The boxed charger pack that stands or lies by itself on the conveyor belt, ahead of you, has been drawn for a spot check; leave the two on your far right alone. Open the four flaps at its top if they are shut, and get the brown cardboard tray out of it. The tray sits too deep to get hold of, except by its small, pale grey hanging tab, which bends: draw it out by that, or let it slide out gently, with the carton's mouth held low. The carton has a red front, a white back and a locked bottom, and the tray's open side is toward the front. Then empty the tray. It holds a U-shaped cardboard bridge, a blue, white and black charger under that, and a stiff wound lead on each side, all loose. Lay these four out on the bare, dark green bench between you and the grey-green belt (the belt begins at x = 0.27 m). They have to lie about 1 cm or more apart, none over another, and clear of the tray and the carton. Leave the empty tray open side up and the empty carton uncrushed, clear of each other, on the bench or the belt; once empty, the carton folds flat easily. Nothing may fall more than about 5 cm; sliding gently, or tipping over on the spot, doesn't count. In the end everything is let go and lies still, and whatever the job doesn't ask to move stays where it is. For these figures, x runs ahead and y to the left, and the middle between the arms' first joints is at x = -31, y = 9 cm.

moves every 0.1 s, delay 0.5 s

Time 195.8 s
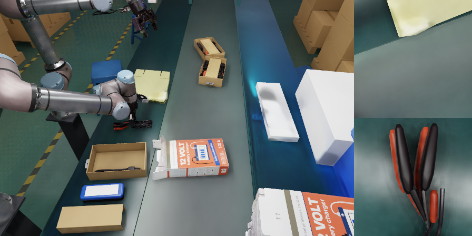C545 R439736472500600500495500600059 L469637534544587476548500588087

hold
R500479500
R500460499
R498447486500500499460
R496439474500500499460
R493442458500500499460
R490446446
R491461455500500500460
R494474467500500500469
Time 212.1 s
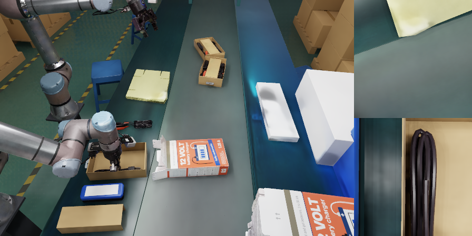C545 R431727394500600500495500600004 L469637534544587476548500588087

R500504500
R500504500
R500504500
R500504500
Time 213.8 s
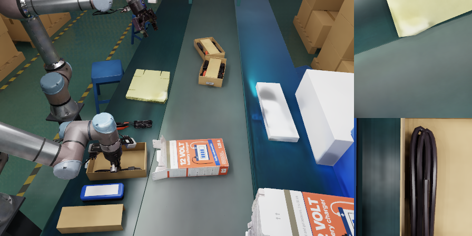C545 R431729394500600500495500600004 L469637534544587476548500588087

R498501519
R498501518
R497502516
R498501515
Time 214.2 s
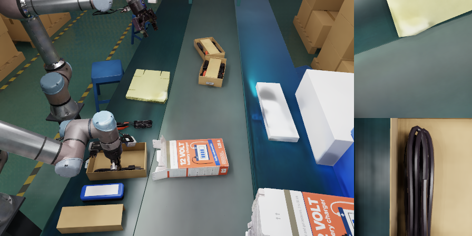C545 R431729397500600500495500600004 L469637534544587476548500588087

R498501513
R498501512
R499496511
R499492510
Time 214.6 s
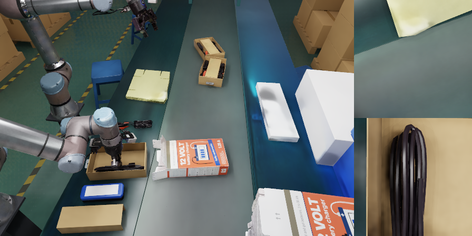C545 R431729402501600500495500600004 L469637534544587476548500588087

R500488504492500499540
R501485498484500499540
R501486496485500498540
R501489496488500499540
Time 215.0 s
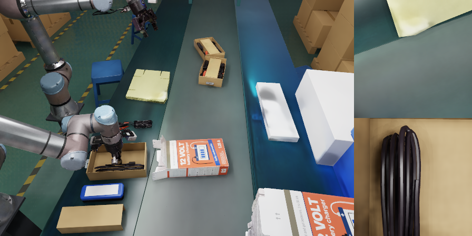C545 R431729404500600500495500600004 L469637534544587476548500588087

R501494498492500499540
R501497499496500500534
R501498500498500500519
R500499501499500500516
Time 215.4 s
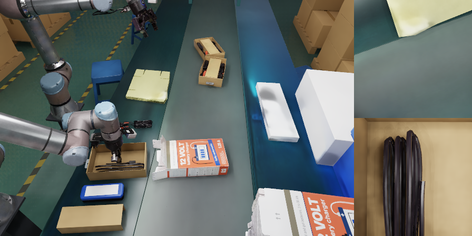C545 R430726405500600493495507600012 L469637534544587476548500588087

R500499501500500500513
hold
hold
hold
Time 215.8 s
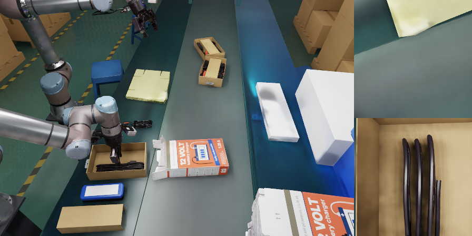C545 R431725404501599487496514599048 L469637534544587476548500588087

hold
R499506498
R498511496
R498513495
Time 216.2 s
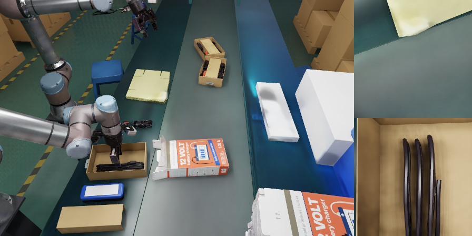C545 R431725405501599486495514599061 L469637534544587476548500588087

R497518493
R496520492
R497518493
R497518494
R498517496
R498517497
R499517498
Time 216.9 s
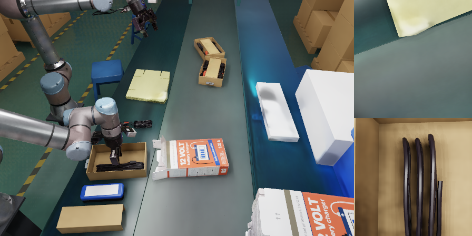C545 R430728404501599487495513599061 L469637534544587476548500588087

R499517498
R499516498
R499513499499499500460
R499509499499499500460
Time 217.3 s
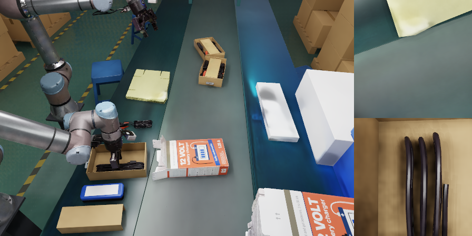C545 R430732402501599487495513599061 L469637534544587476548500588087

R499506499499499500460
R499503499
R499502499500500500460
R499502500500500501460
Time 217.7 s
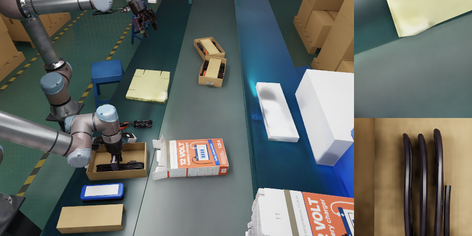C545 R430735402501599487495513599061 L469637534544587476548500588087

R499502500500500501460
R499502500500500501460
hold
hold
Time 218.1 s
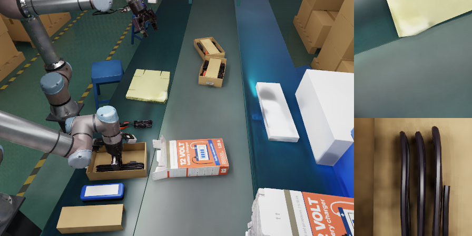C545 R430736402501599486495514599041 L469637534544587476548500588087

hold
hold
R499480500505500501490
R499459501510500501490
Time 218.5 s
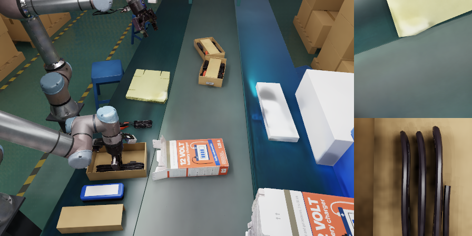C545 R430737402501599486495514599040 L469637534544587476548500588087

R499443509513500501490
R501432516514501500490
R500434533511501500490
R499439546507500500490
R499443558504500500490
R498447566
R498448570
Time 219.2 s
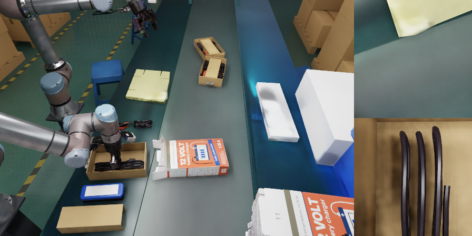C545 R429728403500600494494506600040 L469637534544587476548500588087

R498449571
R498462555
R498474537
R499485521
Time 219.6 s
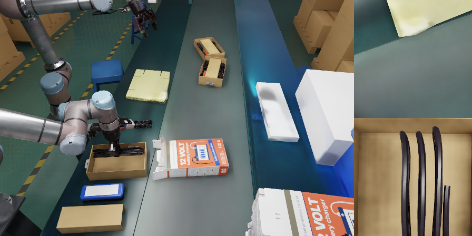C545 R429714415500600499494501600040 L469637534544587476548500588087

R500492511
R500495505
R500497502
R500498501
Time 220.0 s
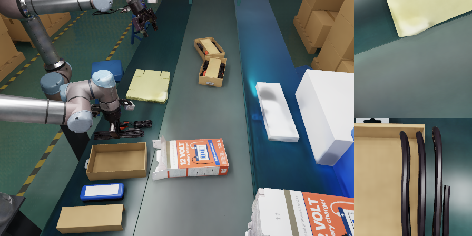C545 R429704430500600500494500600040 L469637534544587476548500588087

hold
hold
hold
hold
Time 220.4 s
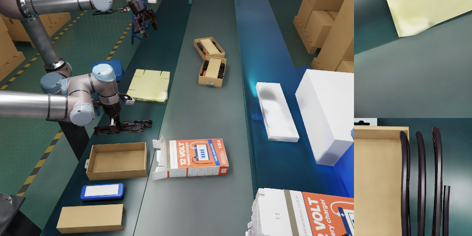C545 R429702432500600500494500600040 L469637534544587476548500588087

R503519510
R504561533
R501604554
R499597549
R494596547
R494567531
R494544520
R496525511
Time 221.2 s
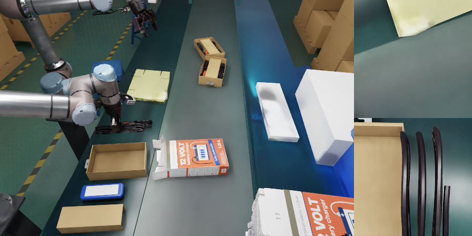C545 R430709437500600500495500600040 L469637534544587476548500588087

R497513505
R498507502
R498505501
R499503500
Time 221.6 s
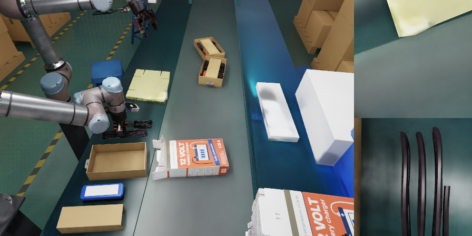C545 R430730447500600500495500600040 L469637534544587476548500588087

hold
hold
hold
hold
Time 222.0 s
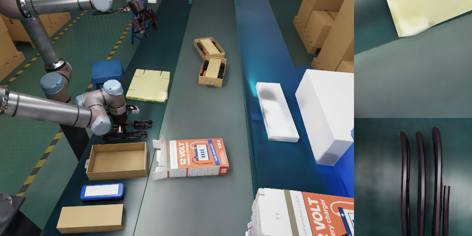C545 R429732449500600500495500600040 L469637534544587476548500588087

hold
R500502500
R500505500
R500508500
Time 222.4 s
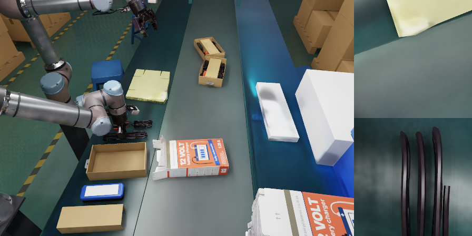C545 R429733449500600500494500600040 L469637534544587476548500588087

R500511500
R500509500500500500519
R500506500500500500519
R500504500500500500519
R500502500500500500519
R501501500500500500519
R500501500500500500506
hold
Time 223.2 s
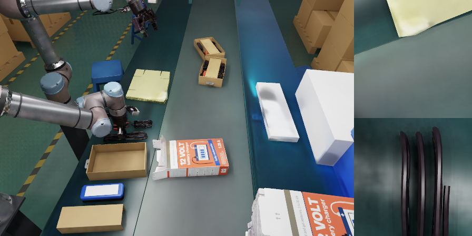C545 R429735449500600500494500600040 L469637534544587476548500588087

hold
hold
hold
hold
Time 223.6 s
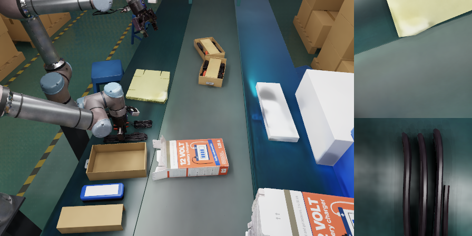C545 R429736449500600500494500600059 L469637534544587476548500588087

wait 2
R500483500
R500467500
R501450500500500500529
R502438501500500499529
R501433500500500499529
R501431500500500499529
R501446500500500500522
R501462500500500500507
R500477501
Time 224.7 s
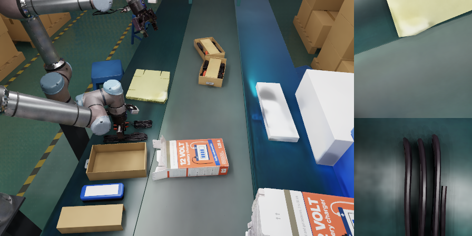C545 R429729448499600500494500600059 L469637534544587476548500588087

R501487501
R501493501
R501495501
R500497500
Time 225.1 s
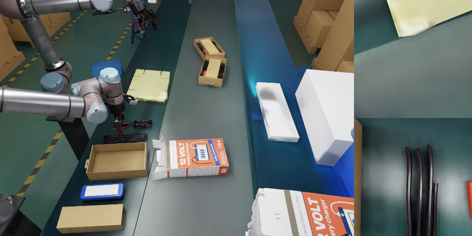C545 R429714448500600499494501600088 L469637534544587476548500588087

R500498500
hold
hold
hold
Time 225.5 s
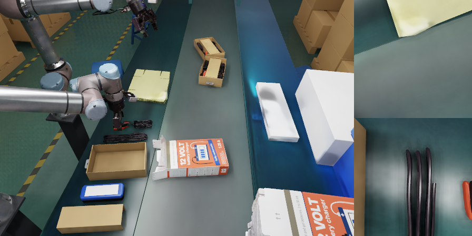C545 R429712448499600499494501600088 L469637534544587476548500588087

hold
hold
R502499496
R508491485501501499500
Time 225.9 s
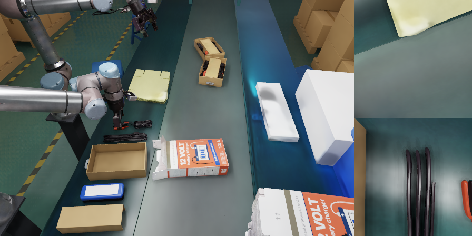C545 R429711449500600500494500600088 L469637534544587476548500588087

R516479467503502499500
R526463444505503498500
R533448420506504497500
R536435396508505495500
R527446413506504496500
R524439398507505494500
R517432384507505492500
R512445405505504493500
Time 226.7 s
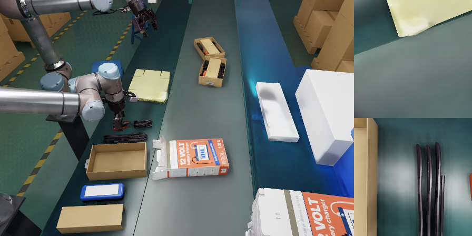C545 R433705440501600502496498600088 L469637534544587476548500588087

R505436388505505491500
R494431377505505489500
R492444400504505491500
R481438388503505489500
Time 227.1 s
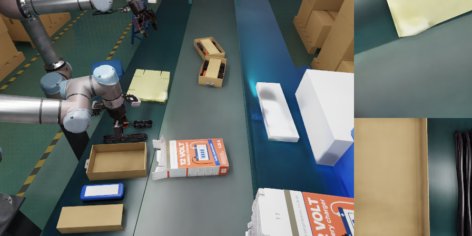C545 R440690416506599508500492600088 L469637534544587476548500588087

R470436383501506487500
R473449407501505489500
R462446402499505487500
R452446404497506486500
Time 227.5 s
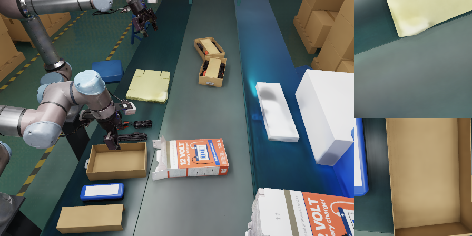C545 R441674389514598512503487599088 L469637534544587476548500588087

R442444402495506485500
R434446407493507484500
R432451417492507485500
R433458431491507486500
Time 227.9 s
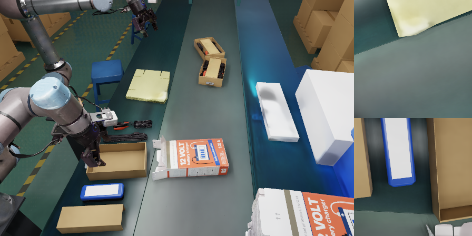C545 R435660364524596512506486599088 L469637534544587476548500588087

R439465444490506488500
R447472457490505490500
R458480469491504493500
R470486479494503495500
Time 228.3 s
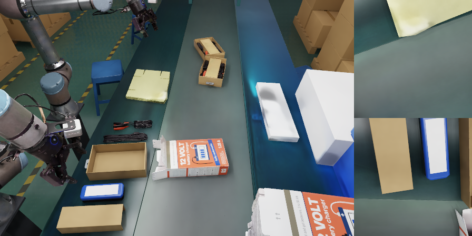C545 R421647341537593507509489599088 L469637534544587476548500588087

R481492488496502497500
R489496493498502498500
R494499497
R497500498
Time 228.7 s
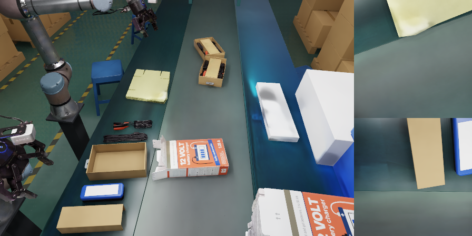C545 R407638328546589497513496599088 L469637534544587476548500588087

hold
hold
hold
hold
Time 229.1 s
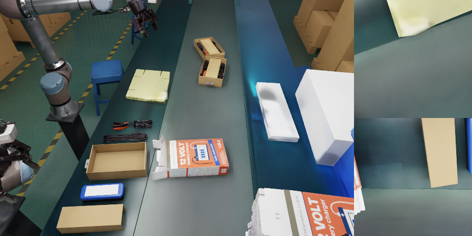C545 R402636325549587493515499599088 L469637534544587476548500588087

hold
hold
hold
hold
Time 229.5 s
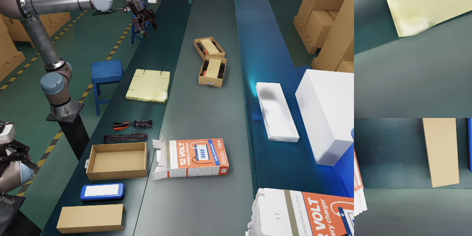C545 R402636325549587493516499599088 L469637534544587476548500588087

hold
hold
hold
hold
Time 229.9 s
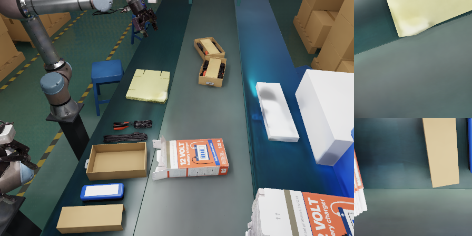C545 R402636325549587493516499599088 L469637534544587476548500588087

hold
hold
hold
hold
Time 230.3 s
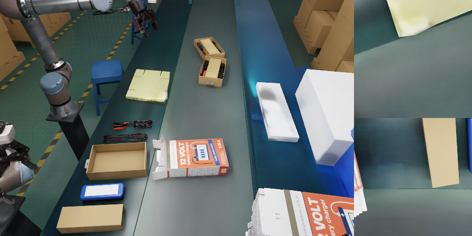C545 R402636325549587493516499599088 L469637534544587476548500588087

done
